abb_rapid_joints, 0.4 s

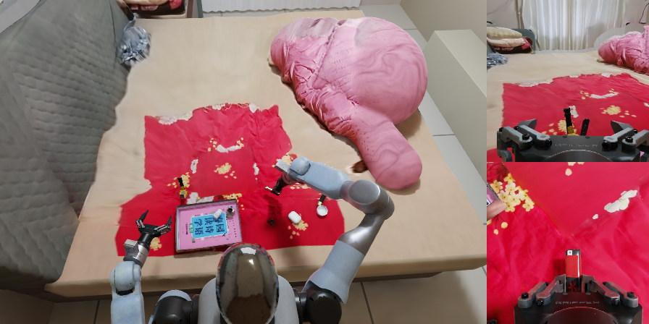R joints -125 -54 68 83 89 -31 -25, 578 -178 57, 19 29 -94, 83 -56 -1, 23. L joints 95 -63 -71 -134 -38 35 24, 423 336 206, 93 -24 -28, -25 -97 0, 103. Camera -104 18 1322, 56 -4 -83, -6 -100 0
T_ROB_R: MoveAbsJ [-125.4,-53.8,68.1,83.0,88.8,-31.2,-24.9], vmax, fine, tool0;
T_ROB_R: g_MoveTo 22.5;
T_ROB_L: MoveAbsJ [94.6,-62.8,-70.8,-133.6,-38.4,34.9,23.8], vmax, fine, tool0;
T_ROB_L: g_MoveTo 103.4;

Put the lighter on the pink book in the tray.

T_ROB_R: MoveAbsJ [-119.8,-59.7,70.6,98.1,108.2,-34.9,-4.9], vmax, fine, tool0;
T_ROB_R: g_MoveTo 0.0;
